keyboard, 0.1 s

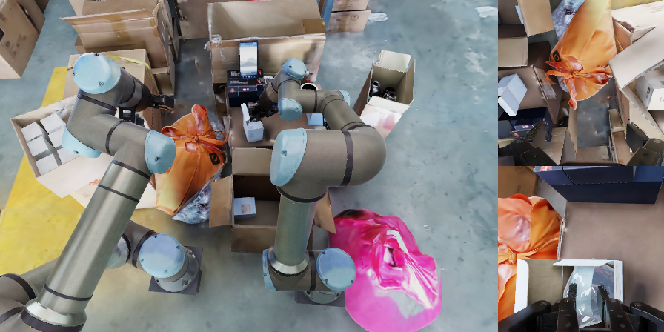R 37 965 767, -40 91 8, 90 37 22, 25. L -269 671 573, 4 87 49, -100 1 7, 88. Camera 1403, 1 87 49, 100 -1 0

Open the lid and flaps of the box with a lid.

R> a4 r1 s1 z32
